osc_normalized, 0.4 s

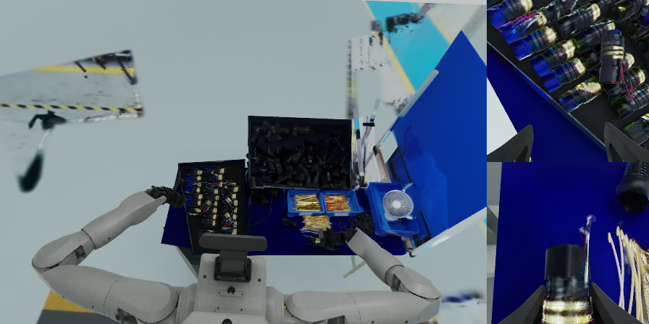R 415 -407 30, 10 71 -70, 100 -7 6, 37. L 547 310 192, 37 -29 -88, -51 -86 7, 58. Camera -89 -34 1488, 56 2 -83, 4 -100 1

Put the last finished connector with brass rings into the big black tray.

[-0.088, 0.400, 0.188, 0.020, 0.027, -0.145, 1.00, 0.000, 0.000, 0.000, 0.000, 0.000, 0.000, -0.32]
